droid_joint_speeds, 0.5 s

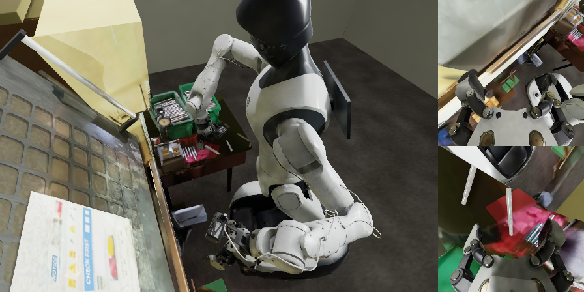R joints -170 42 139 -100 -89 -51 -11, 295 -205 47, -25 23 -94, 64 77 1, 120. L joints 123 -65 -163 -128 -2 -40 -80, 250 453 332, 74 -30 -60, -36 -93 2, 120. Camera 236 759 1080, 0 -68 -74, -100 0 0

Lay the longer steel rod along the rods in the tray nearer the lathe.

[-0.01, 0.02, 0.00, 0.02, -0.02, -0.01, -0.02, 0.03, 0.00, 0.00, 0.00, 0.00, 0.00, 0.00, 0.00, 0.00]
